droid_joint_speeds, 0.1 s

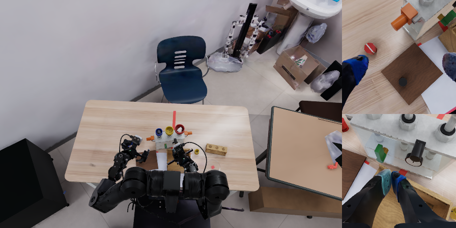R joints -15 4 -21 100 -5 10 -25, 270 10 136, 70 47 -54, 55 -83 0, 0. L joints 24 -47 -4 113 -42 -13 36, 266 200 174, 63 -33 -70, -46 -89 0, 93. Camera -176 15 1324, 50 2 -86, 4 -100 1

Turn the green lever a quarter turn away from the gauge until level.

[0.11, -0.04, -0.10, -0.14, 0.03, -0.15, 0.01, 1.00, -0.03, -0.01, 0.01, -0.04, 0.00, -0.01, 0.00, 0.00]
